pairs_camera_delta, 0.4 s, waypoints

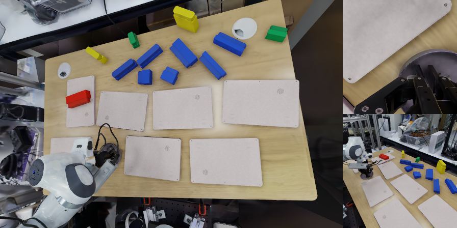R -260 194 771, 30 12 95, -64 76 11, 14. Camera 700, -28 -10 -95

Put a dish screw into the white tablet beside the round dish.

position x=-1 y=+0 z=+4 rotation rx=-0.1 ry=+0.4 rz=+0.6 grip=-4
